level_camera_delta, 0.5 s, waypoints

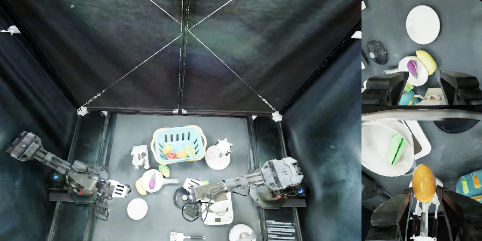R 138 1071 185, 21 95 23, -88 8 47, 33. L -220 1098 175, 40 92 0, -89 38 27, 44. Camera 1241, 2 90 44, 100 -3 0

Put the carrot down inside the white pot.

R572540445493566480467 L500500500500500500501
